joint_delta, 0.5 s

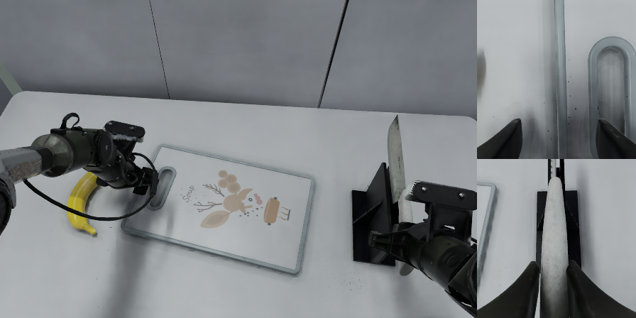R joints 31 69 -36 -36 34 59, 281 -222 172, 61 -1 -79, -6 -100 -3, 18. L joints -4 112 -64 -5 28 10, 404 265 38, 28 -5 -96, -18 -98 0, 55. Camera 18 8 710, 57 6 -82, 10 -99 0

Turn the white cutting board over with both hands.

R500500500500500500482 L472478525524464441501
